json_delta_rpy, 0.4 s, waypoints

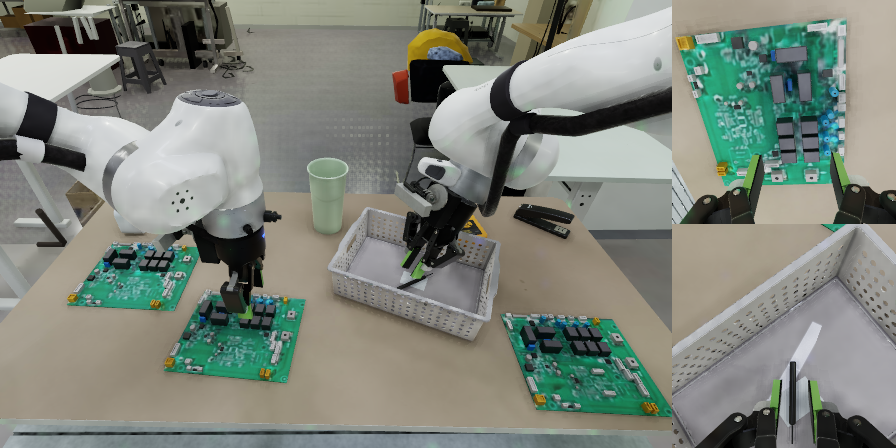R 440 -137 51, -22 41 -88, 88 48 0, 24. L 353 156 62, 0 0 -100, 99 -11 0, 60. Camera -66 23 559, 78 -2 -62, -1 -100 2

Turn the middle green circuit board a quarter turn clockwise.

{"right": {"position": {"x": -0.9, "y": -0.1, "z": 34.4}, "rotation": {"roll": 0.0, "pitch": 0.2, "yaw": 0.0}}, "left": {"position": {"x": 0.2, "y": 9.9, "z": -17.9}, "rotation": {"roll": 0.1, "pitch": 0.0, "yaw": 0.5}}}
